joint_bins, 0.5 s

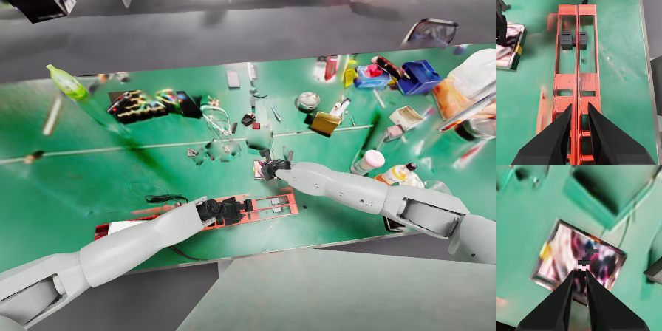R joints -26 -40 70 94 -79 -35 -41, 487 -95 31, 39 14 -91, 33 -94 0, 19. L joints 25 53 -79 -110 15 27 24, 294 55 65, 1 -57 -82, -100 -2 0, 25. Torso joints -274. Base. Head -8 66. Camera 168 50 848, 40 -6 -91, -14 -99 0

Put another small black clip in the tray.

127 128 128 128 128 128 129 36 128 128 128 128 128 128 128 75 128 128 128 128 128 128
